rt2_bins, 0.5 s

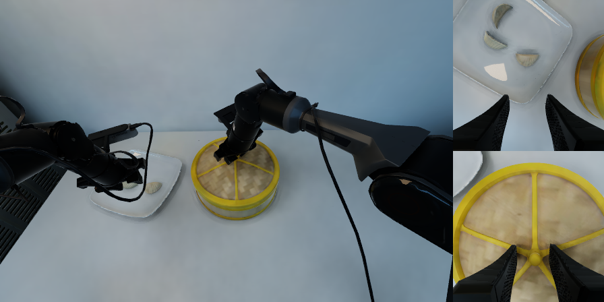R 395 10 129, 25 19 -95, 61 -80 0, 39. L 305 271 146, 33 -3 -94, 25 -96 12, 43. Camera 17 15 549, 69 3 -73, -1 -100 -4

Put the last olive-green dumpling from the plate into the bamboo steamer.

0 113 116 165 132 124 128 152 128 128 128 128 128 128 145
